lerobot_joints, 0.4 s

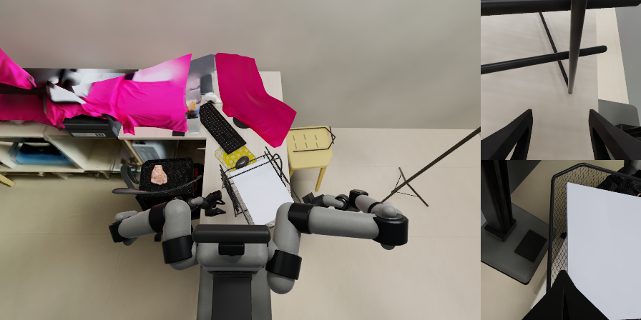R joints -9 120 -41 -122 6 -62 -33, 196 -261 287, -15 74 -65, 86 42 28, 0. L joints -14 60 -58 -104 19 -5 -37, 285 62 78, 0 -82 -57, -98 -11 17, 49. Camera -143 -11 1314, 50 -1 -87, 1 -100 1
{"right_j1.pos": -9.5, "right_j2.pos": 120.1, "right_j3.pos": -41.4, "right_j4.pos": -121.9, "right_j5.pos": 6.0, "right_j6.pos": -62.4, "right_j7.pos": -33.4, "right_grip.pos": 0, "left_j1.pos": -13.7, "left_j2.pos": 60.0, "left_j3.pos": -58.2, "left_j4.pos": -103.8, "left_j5.pos": 19.1, "left_j6.pos": -4.5, "left_j7.pos": -36.7, "left_grip.pos": 54}

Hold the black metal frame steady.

{"right_j1.pos": -8.6, "right_j2.pos": 118.4, "right_j3.pos": -52.2, "right_j4.pos": -125.2, "right_j5.pos": -5.2, "right_j6.pos": -54.1, "right_j7.pos": -17.5, "right_grip.pos": 0, "left_j1.pos": -9.1, "left_j2.pos": 56.7, "left_j3.pos": -56.4, "left_j4.pos": -99.4, "left_j5.pos": 19.5, "left_j6.pos": -9.9, "left_j7.pos": -36.4, "left_grip.pos": 55}
